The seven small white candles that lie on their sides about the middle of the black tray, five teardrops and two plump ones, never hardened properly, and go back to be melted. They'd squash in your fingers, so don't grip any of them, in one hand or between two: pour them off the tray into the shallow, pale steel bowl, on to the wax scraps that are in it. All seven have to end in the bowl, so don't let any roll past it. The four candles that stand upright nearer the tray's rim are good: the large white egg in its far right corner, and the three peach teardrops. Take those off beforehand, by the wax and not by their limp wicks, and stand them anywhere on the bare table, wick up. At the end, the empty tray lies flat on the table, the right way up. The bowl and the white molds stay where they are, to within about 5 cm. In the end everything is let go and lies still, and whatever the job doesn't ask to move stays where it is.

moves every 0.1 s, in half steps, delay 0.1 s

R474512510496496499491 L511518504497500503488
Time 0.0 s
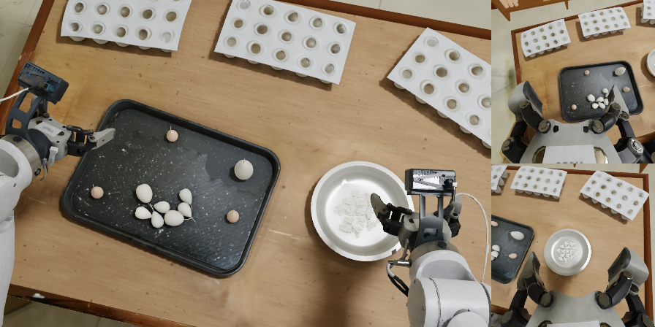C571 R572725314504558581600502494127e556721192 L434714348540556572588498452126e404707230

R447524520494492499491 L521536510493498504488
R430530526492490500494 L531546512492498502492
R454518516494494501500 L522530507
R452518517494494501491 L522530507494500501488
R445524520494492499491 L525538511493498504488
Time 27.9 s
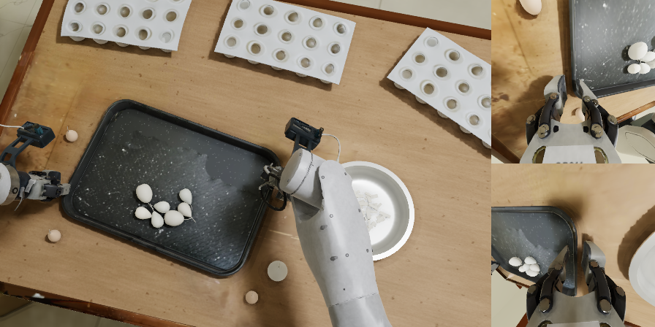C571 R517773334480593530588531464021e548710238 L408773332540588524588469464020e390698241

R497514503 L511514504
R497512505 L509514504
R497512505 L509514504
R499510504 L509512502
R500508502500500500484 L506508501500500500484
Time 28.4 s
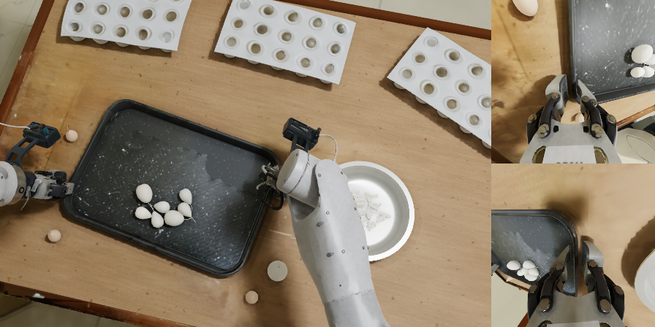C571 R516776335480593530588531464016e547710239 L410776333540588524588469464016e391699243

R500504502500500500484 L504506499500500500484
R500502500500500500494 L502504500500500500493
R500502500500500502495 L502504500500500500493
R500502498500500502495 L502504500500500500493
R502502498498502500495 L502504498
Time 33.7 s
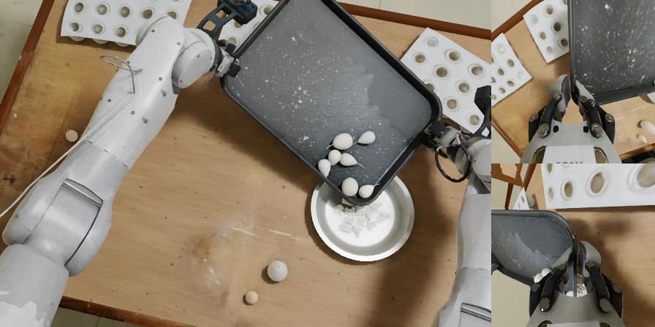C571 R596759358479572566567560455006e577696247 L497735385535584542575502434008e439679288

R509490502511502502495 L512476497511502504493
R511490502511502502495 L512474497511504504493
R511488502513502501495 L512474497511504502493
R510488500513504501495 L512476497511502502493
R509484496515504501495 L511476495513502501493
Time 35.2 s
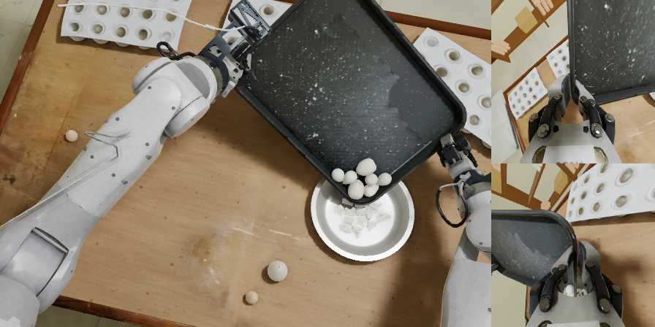C571 R600748349493543590566570472006e570715221 L503718378546560565566526430008e423692278

R504464472525508492495 L503468477523506493493
R502476479518506496495 L500478484516504497493
R500490492506502499495 L499492494
R502490502 L500494500
R502490502 L500496502
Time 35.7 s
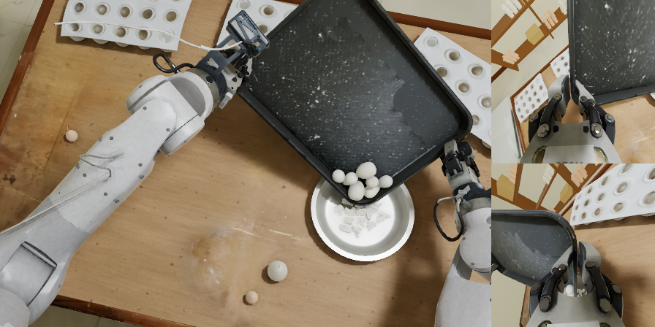C571 R601744345498534594567571476006e567717215 L504714375550552569565531430007e419694274

R502490502 L500496502
R502490502 L500496502
R502490502 L500496502
R502490502 L500496502
R502492502 L500496502
R502494502
R502496502
R502496502
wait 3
R508494490511504502495 L513480493511506502493
R514492479521510503495 L526460488519510502493
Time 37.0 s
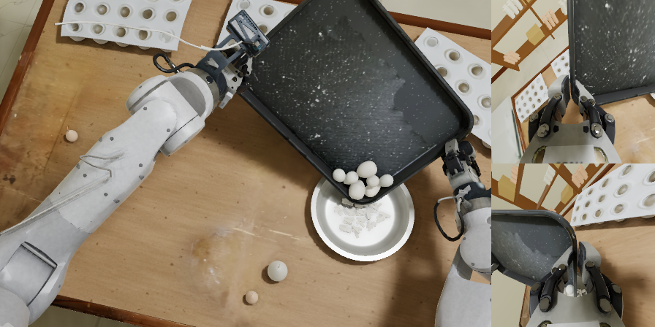C571 R601743345498531595567571478006e567717214 L504713375550550570565532431007e419695274

R515504474524510507495 L530458479524510505493
R514512480522506507495 L529460475524508507493
R510508479520506506495 L521468467522506505493
R505504476519506502495 L512472462519506502493
R501502477515504501495 L504482464516504500493
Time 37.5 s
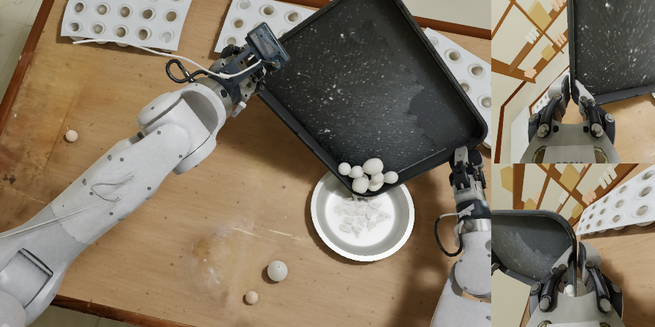C571 R605741341504510599564577490007e564719210 L511702369553537576559548435007e417695273

R500502480511502502495 L501488467512502499493
R498502484508500500495 L497492470510502500493
R499502486508500500495 L496492474508502500493
R497502488508500500495 L497494476508500500493
R499502488506500501495 L497494476508500500493
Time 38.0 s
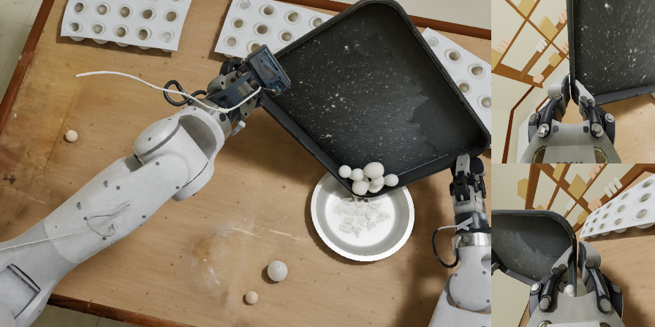C571 R605739337504500600564577497007e562720208 L511698362555529579558555440007e413697269

R497502488506500501495 L497496476508500500493
R497502488508502500495 L497496476508500500493
R497504488506502501495 L497496476506500501493
R497504488506500501495 L497498476506500499493
R500502490508500500495 L497496476508502498493
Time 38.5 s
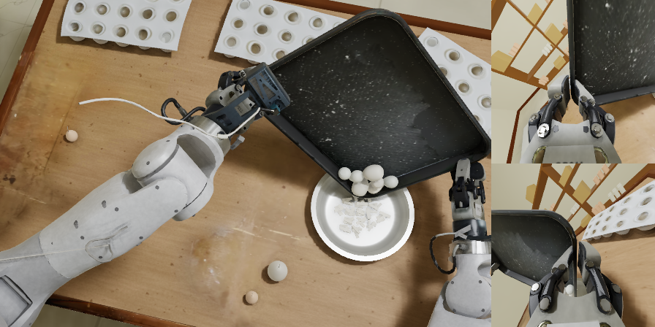C571 R604738334505493600564577503007e562720207 L510696357554522581559559444007e410698266

R500502490506500501495 L497498476508502500493
R500502490506500499495 L497498476506500501493
R499500488508500498495 L499498476506500501493
R499502488506500501495 L496500474508500500493
R499502488506500501495 L496500474508500500493
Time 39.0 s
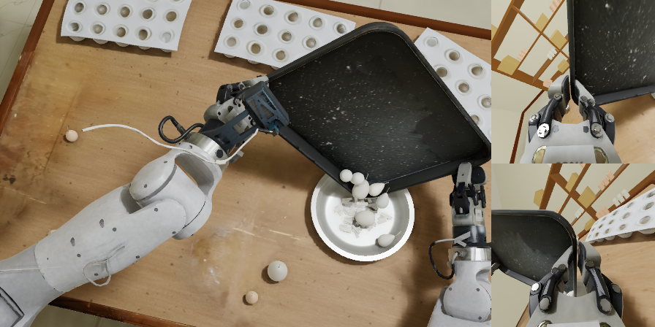C571 R604737332504485599565576509007e562720207 L510694351555516582559562449007e407699262

R499498486508500500495 L497496470508500500493
R498494484510502500495 L497490466508500500493
R498490482512502499495 L496486462510502500493
R498490482510500500495e511498485 L494486464510502500493
R499490486508500500495e517498484 L495490468508500500493e491506477
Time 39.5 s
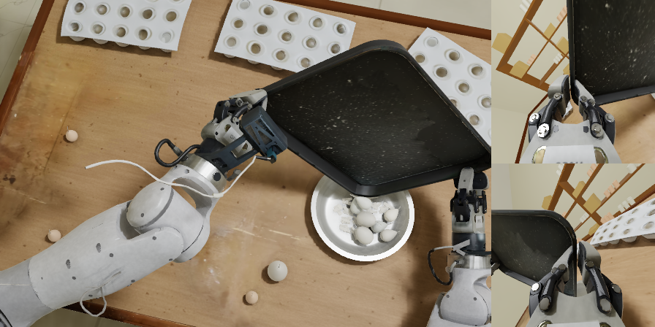C571 R604734329505475597565574516007e561720206 L509690344555507583560566455007e404700259

R497494488506500499495 L496492474506500501493e496508480
R498496490504500499495 L498494482506500499493
R498496492504500499495 L497496486
R498496492 L497496486504500499493
R499498494504500499495e516496490 L499496486
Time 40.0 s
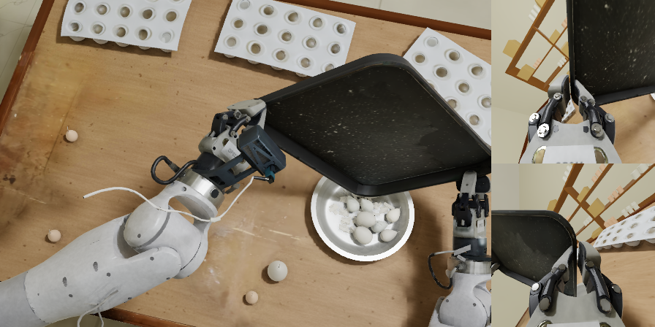C571 R603731327505470595566573520007e563720204 L509687339555502583560569459007e403701255

R499498494e520496489 L499498486502500502493
R497500495502498500495 L497498486502500502493
R497502495 L498500490
R499504496 L499502496
R500506498 L500504498
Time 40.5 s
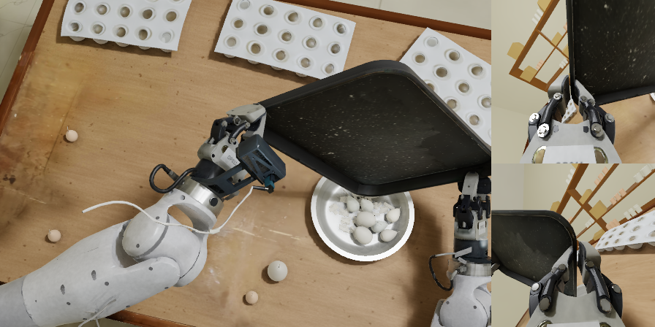C571 R604730325504467594566572522007e566719202 L508685336555500583560570461007e402701254

R498506498 L498504498
R498506498 L498504498
R500506498
R500504498
R500504498
R500504498
R500504500
R500504500
R500504500
R500504500
R500504500
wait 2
R485496516488494501495 L485494516488494501493
R470488529474488502495 L468488532476488501493
R458476532474486502495 L457480538475486499493
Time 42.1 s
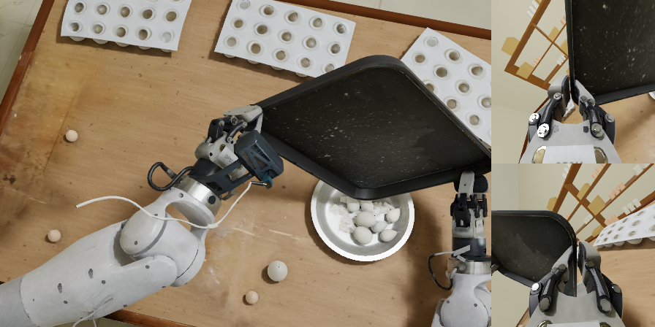C571 R601731328502475597565574518007e566719201 L506687338553507585560567457007e402700255

R456478530475486499495 L452484535475486499493
R453490527475488499495 L450498532475486499493
R454492524477488499495 L449502530477488499493
R455500520479488498495 L450512525479488498493
R455504520481490498495 L450514523481488498493
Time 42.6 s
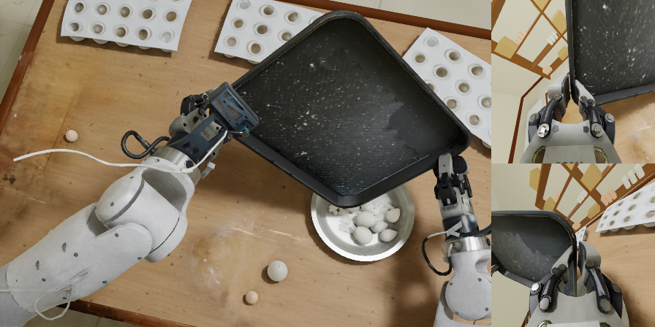C571 R591730334491499600563577507007e568719199 L495688345543528586565556449007e402699257

R455504520481490498495 L449520521481490498493
R455506520481490498495 L447522522481490498493
R457504518481490496495 L447524518481490498493
R457506518483490496495 L449526518481490498493
R452508517481490496495 L444532515481490496493
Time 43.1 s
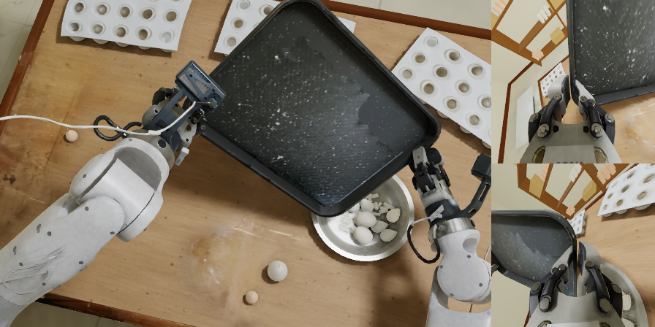C571 R580734339483518597564577497006e570718201 L483695349537543582571545445007e399698256

R448512516479490497495 L438538514479490497493
R446510516478490495495 L433540513477488497493e490502482
R466502512489492496495 L457524510485492499493e499504488
R468502511489494496495 L459526507487492497493
R459512509483492496495 L450536505482492494493
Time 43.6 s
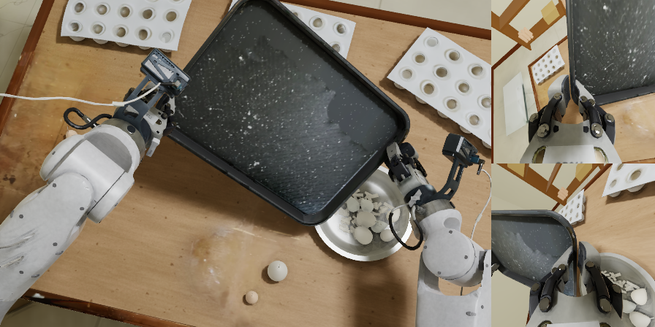C571 R569738341477535591566574489007e570718206 L470704351532556576576533444007e396698253

R447514512480490494495 L436544506479490497493
R463504510489494496495 L456526506487494499493
R465506508489494496495 L458528503489494498493
R458514505485492495495 L451540499485492495493
R448516507482492494495 L438548499480490494493
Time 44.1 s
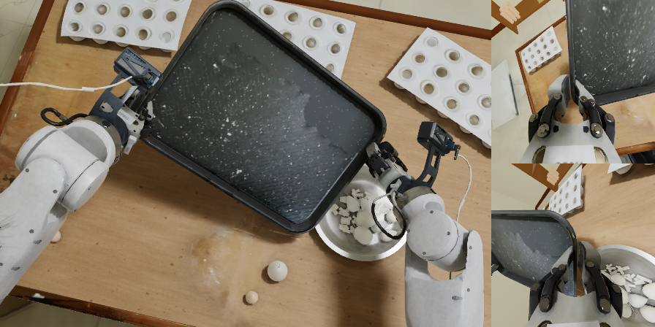C571 R560742343473549583570569482006e571717211 L459713351531565569580522444007e393698250

R464508506489494496495 L457528501487494497493
R464508506489494496495 L459528499489494496493
R458514503485494495495 L454540494485494495493
R448518503482492494495 L441550493481492496493
R466508503491494496495 L460530497489494496493
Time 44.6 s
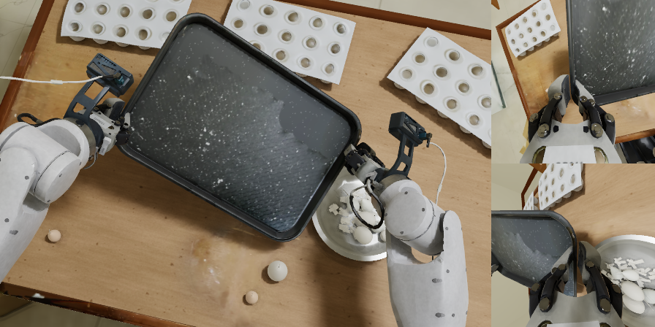C571 R550747343472561574574563476006e570716217 L447723350530574561584510446007e390697246

R466506503491494496495e484498522 L462532494489494496493
R459516499485494495495e481498527 L454542488485494495493
R449518499482492494495 L442550486482494494493
R466508502491494496495 L461532492489496496493
R467508501491496496495 L463532492489496496493
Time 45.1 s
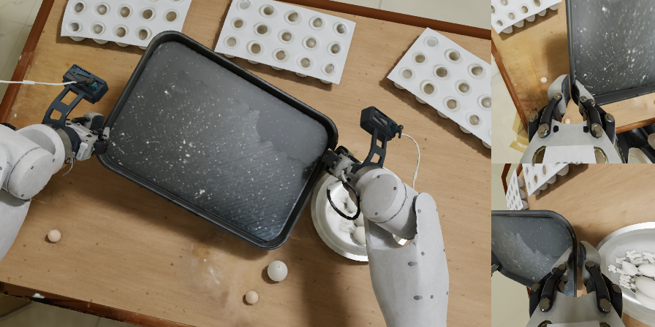C571 R541752342471571564578557472006e567715224 L437733347531580552586500449007e387696243

R460516497486496493495 L458542485487494495493
R450520495484494493495 L447554481482492494493
R467510499491494496495 L467534489489496496493
R471512498491494496495 L469536488489496496493
R466520495489496494495 L464546483489496494493
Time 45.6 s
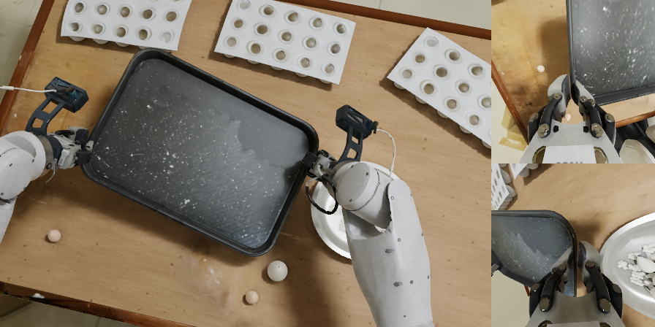C571 R533756341472579554581550469007e564713229 L428743344532584544588491453007e386695241

R455528492486494493495 L454558479484494493493
R470516496491496496495 L470538486489496496493
R475518497491496496495 L475540487491498496493
R470528494489496494495 L472552484489498494493
R463536492486496493495 L463564480486496493493
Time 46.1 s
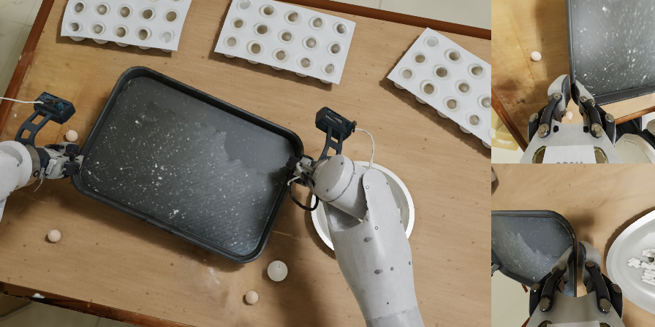C571 R526763339474585545584543467006e561712234 L420754340535586536589482457007e385695240

R477520497493496495495 L479542486491496496493
R483520498493496495495 L483540487491498496493
R483526496490498494495 L485546487491498496493
R478530495490498494495 L480550486491498496493
R485524497493498495495 L488540490493498495493
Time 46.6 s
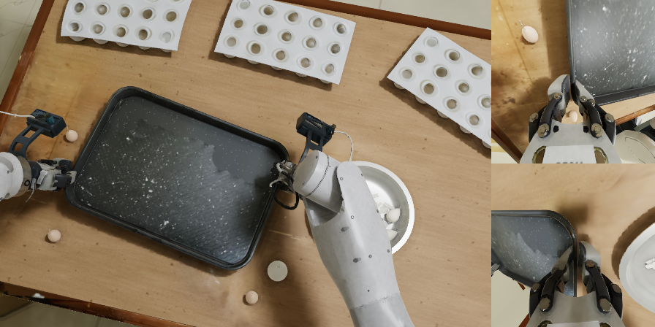C571 R520770336477590536586536465006e557710238 L414766336538588529589475461007e386696240

R487516499 L490530494495498495493
R492512500497498497495e480498504 L495524495495498497493
R492510500 L495520495
R491510498498500498495 L495518495498500498493
R493510497 L497516497
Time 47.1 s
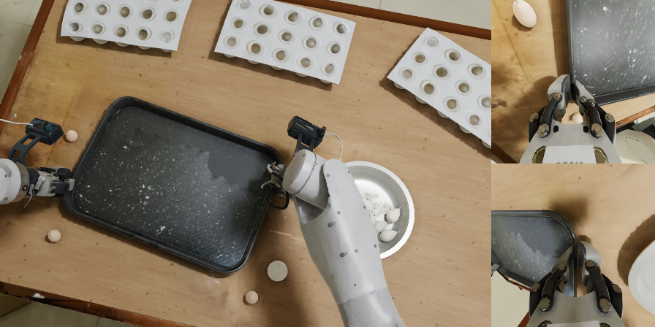C571 R517774336479592533588533464006e553709240 L411773334539588526589471464007e387696242

R494508499498498498495 L497514497498500498493
R494506499 L497514497
R494506499498498498495 L497516495496500499493
R496506499 L499514494
R496504499 L501508494
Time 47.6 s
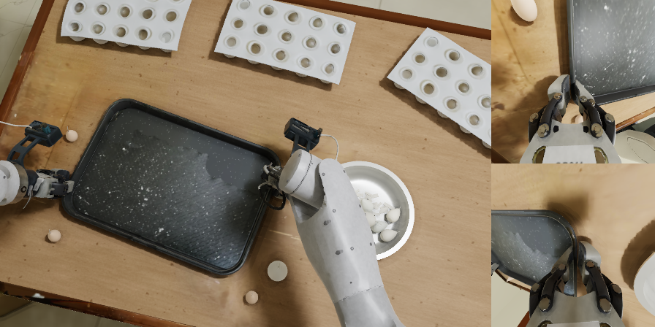C571 R516776335479593531588532464007e552709241 L410776334540588525588470464007e388696243

L501506494
L501506494
L501506494
L503504495
L503504495
L501504496
L501504496
L503504495
L503504495
L501504496
L501504496
L503504495
L503504495
L501504496
L501504496
L503504495
L503504495
L501504496
L501504496
L503504495
L503504495
L501504496
L501504496
L503504495
R500500498500500498515 L501504496500500498514
R500500498500500498515 L501502496500500498513
R510456490500500500515 L487458497498500500513
R520412479500500500505 L474412504500500500505
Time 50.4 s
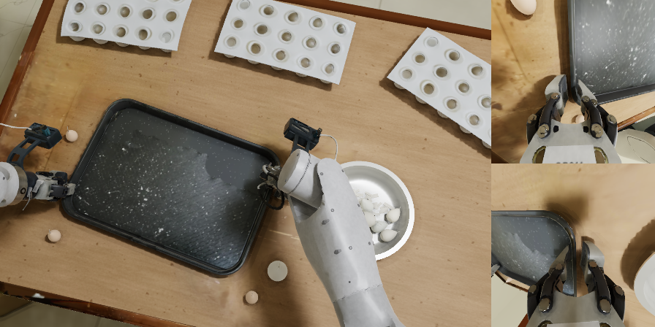C571 R517775334480593530588531464019e553709241 L410775333540589523588469465018e387696243

R526386480504498499527 L459386507504500501528
R523386474502496500526 L456386495504500499526
R513428487504498499516 L472432496502500500517
R504472501 L488476501
R497500497
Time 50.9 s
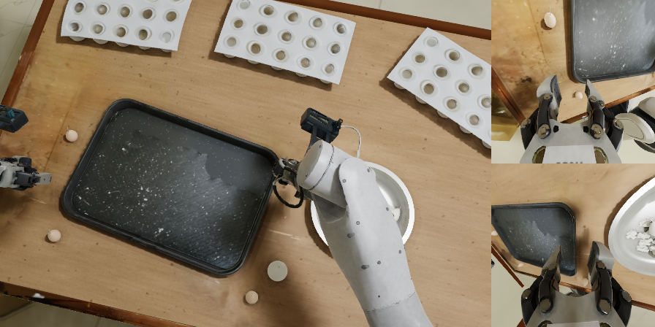C571 R522754330480593531588531464048e563708238 L402754332540588524588469465047e379690239

hold
hold
hold
hold
hold
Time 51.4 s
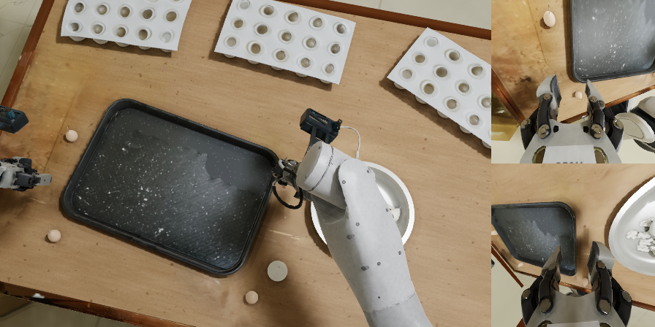C571 R522754330480593531588531464048e563709238 L402754332540588524588469464047e379690239

hold
hold
hold
hold
hold
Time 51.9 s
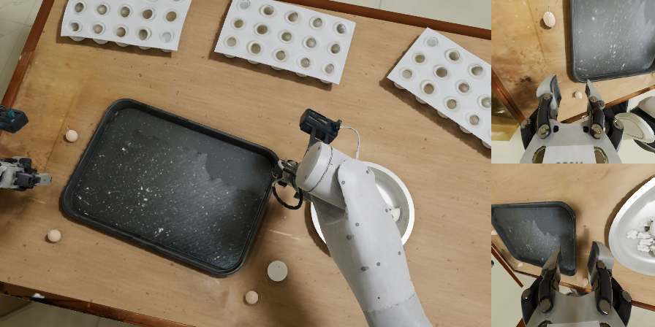C571 R522754330480593531588531464048e563709238 L402754332540588524588469464047e379690239

hold
hold
hold
hold
hold
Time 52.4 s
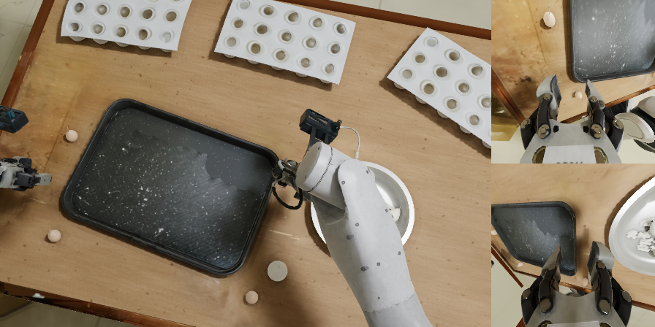C571 R522754330480593531588531464048e563709238 L402754332540588524588469464047e379690239

done
